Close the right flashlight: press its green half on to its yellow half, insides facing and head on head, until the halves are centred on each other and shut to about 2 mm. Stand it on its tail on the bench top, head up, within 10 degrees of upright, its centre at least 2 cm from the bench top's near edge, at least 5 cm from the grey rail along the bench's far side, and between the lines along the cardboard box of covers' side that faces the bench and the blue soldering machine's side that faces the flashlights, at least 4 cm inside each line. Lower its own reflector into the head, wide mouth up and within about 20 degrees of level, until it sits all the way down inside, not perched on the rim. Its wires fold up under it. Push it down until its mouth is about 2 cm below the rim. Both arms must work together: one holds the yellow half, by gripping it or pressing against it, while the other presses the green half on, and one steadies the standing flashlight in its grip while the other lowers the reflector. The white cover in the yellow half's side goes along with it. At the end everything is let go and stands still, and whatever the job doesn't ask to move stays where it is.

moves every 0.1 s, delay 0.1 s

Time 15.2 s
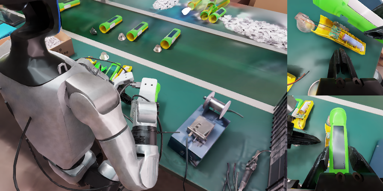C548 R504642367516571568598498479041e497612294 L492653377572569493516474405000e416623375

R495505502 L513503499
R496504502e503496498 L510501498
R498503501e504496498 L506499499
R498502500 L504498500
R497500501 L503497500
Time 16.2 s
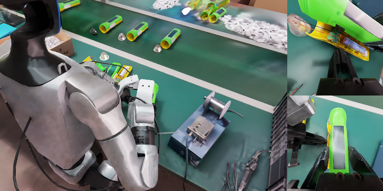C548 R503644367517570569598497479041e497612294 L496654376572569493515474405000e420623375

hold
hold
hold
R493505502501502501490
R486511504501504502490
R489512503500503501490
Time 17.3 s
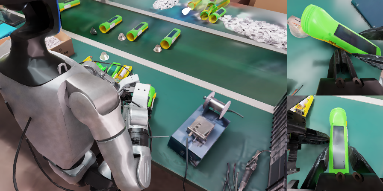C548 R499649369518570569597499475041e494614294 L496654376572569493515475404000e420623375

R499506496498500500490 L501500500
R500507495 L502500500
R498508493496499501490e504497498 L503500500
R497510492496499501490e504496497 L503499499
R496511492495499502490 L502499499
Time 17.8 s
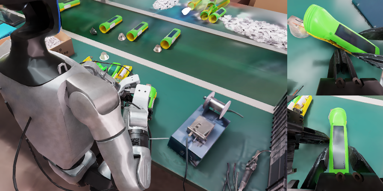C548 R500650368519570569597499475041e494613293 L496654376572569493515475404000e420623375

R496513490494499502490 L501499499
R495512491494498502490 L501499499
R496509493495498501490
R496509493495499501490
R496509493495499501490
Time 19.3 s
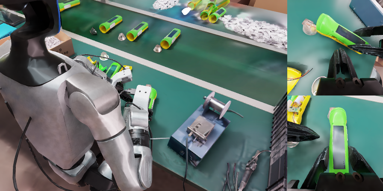C548 R500651368519571568596499473041e494613294 L487646378573568493515475404000e414623376

R498497500 L482495502
R498497501 L489501501
R499497502 L493505501
R499497502 L494506501
R499497502 L494506501
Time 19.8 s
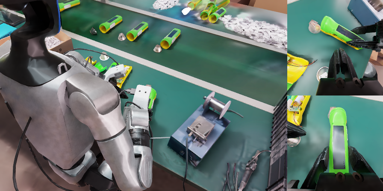C548 R500651367519572567596499474041e494613294 L485644378574567493514475404000e411623376

R499498502 L494506501
R499498502 L495505500
R500498501 L497503500
R500498501 L499502500
hold
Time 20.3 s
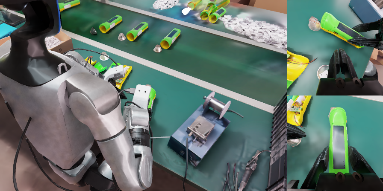C548 R499650368518572567597500474041e494613294 L483645378572569493515474404000e410622376

hold
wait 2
R501503500 L494495505502504495540
R501506500 L488490511503507489540
R501506500500501500529 L481482520504511481540
R500505499499501500529 L480473522504515474529
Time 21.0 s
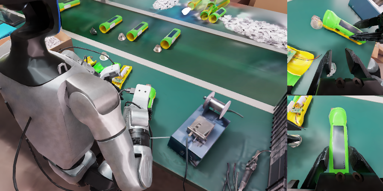C548 R499651368518571568597500474045e495614296 L478644381577563488506474404043e401619378

R502503507496500501525 L477469526505517471516
R503504515491500501506 L477467529507517470506
R506506526485500503500 L475468532508517470500
R508511530480500504500 L472470534508516472500
R508515527479500505500 L472475532507514475500
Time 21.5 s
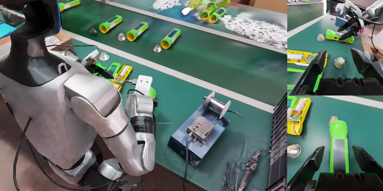C548 R502649381518576562597498475069e497617310 L466632392590528467471484406058e388612379

R507518520480501505500 L474479528506512479500
R506517512484501504500e511489534 L480483522505508484500
R504513509488500503500e513487523 L484487518504505488500
R501510503493500502500 L491491511502502493500
R497506501497500502500 L496494508501500496500
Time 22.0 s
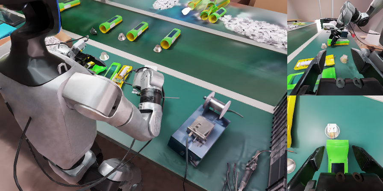C548 R504653388515587546597497474069e501615328 L458627399589510455455497411058e392613381

R499503499498500501460 L498496505
R499501499499500500460 L499495505
R500501499499500500460 L500495505
R499501500499499500460 L500495505
R499501500499499501460 L500496504
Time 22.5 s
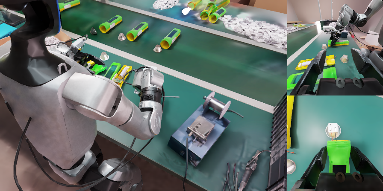C548 R504654388515588546596497474051e501615329 L458626399589509455455498411058e392613381

R500501500499499500460 L499498502
hold
hold
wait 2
R497492500505499499490
R495483501510497498490
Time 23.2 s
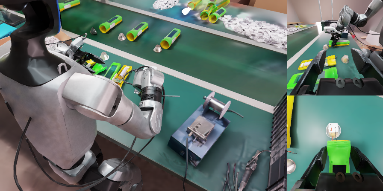C548 R504654388515588546597497475051e502615327 L458625400589508456456499410058e392613381

R488470503519492497490
R483460507525490496490
R477457508527487496490
R473456509528486497490e506495471 Le496494504
R473459506528485498490 Le496493504
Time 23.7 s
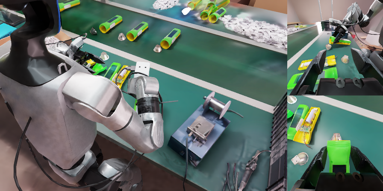C548 R497641388508570571599499489051e503615316 L457625400589509456456499410058e392613381

R470461504528484499490
R470463502528484501490
R471464501528484501490
R474467498527483502490
R475467496528482503490
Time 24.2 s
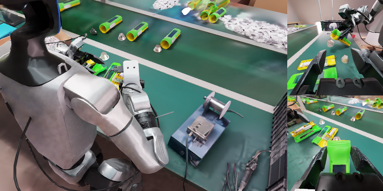C548 R485629387487540591599501513052e503612303 L457625400589508456456499410058e391611382

R479471493527482505490
R482475491526483506490 Le497494504
R486478488525482506490 Le497493504
R488481485524482507490
R493484483523482509490
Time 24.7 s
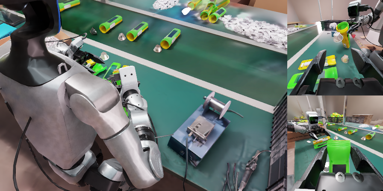C548 R477621383460504591591503540052e500612297 L458625400589508455455499411058e391610383

R497487481522482510490
R503491480520482512490 L503500496499501499500
R507492479520483513490 L506500491498502497500
R510496481516485512490 L510499482497504494500
R512499482514487511490 L513498476497506491500
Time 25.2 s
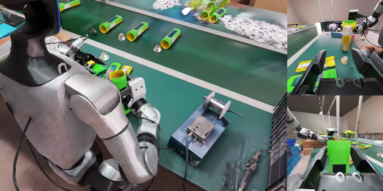C548 R477617376438470573576502565052e497615301 L459625397589505454454499411058e392611383

R510500486510490509490 L514499473496508491500
R509501490507494507490 L514500473496508491500
R506503494503497503490 L512501475497507492500
R504505497 L511501478497506493500
R502505499 L507502483498505496500e506502501
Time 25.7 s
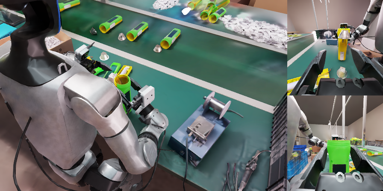C548 R480618372434459562568502574052e496618306 L466624387584489447446501416058e396616380

R502505499 L505502486499505497500e504500503
R501504499 L503501492499503498500
R501503499 L502500495
L501500497
L501500497
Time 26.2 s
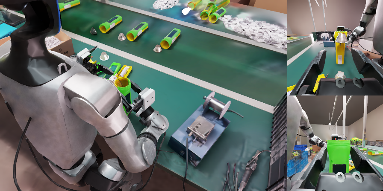C548 R480620371433458561567501574052e496618308 L467625385582486444443501418058e398617380

L501500497
L501500497
hold
hold
hold
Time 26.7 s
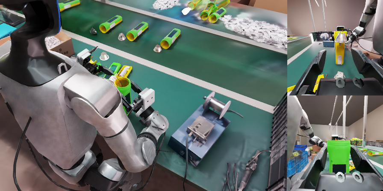C548 R479620372433458561567501574052e496618308 L467625384581486443443501418058e398617380

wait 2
L503498495500500499500
L506496490500499498500
L513495484499498496500
L517495479499498495500
L518496480500498496500
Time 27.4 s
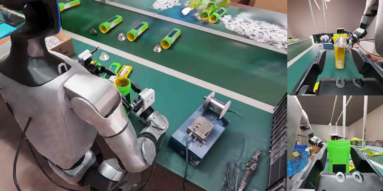C548 R479620372433458561567501574052e495619308 L471622380582481445445503417058e399618379

L516497483500498498500
L513499487
L510500490
L505502494
L501502496
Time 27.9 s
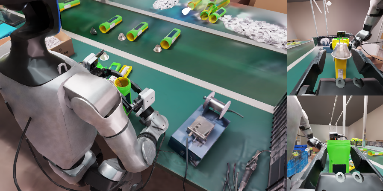C548 R479620372433458561567501574052e495619308 L477621375582479447447504415058e400620377

L500502497501501501494
L500502497501501500494
L500502498500501501488
L500502499500501501488
L499502499500501501488
